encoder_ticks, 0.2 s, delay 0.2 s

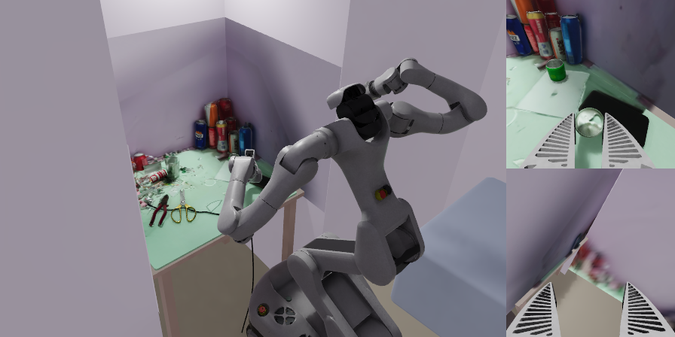R joints -124 -54 127 -161 125 -72 -20, 330 -323 369, 78 1 -62, 34 -84 42, 119. L joints 45 48 22 -136 -54 61 6, 474 26 69, 52 -53 -67, -71 -70 1, 49. Camera -798 1073 1244, 64 -53 -56, -64 -77 0
633,1437,3490,217,3465,1232,1818,119,2564,2599,2304,503,1429,2742,2119,49

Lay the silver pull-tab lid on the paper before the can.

633,1437,3490,217,3465,1232,1818,119,2421,2517,2392,634,1457,2758,2116,43
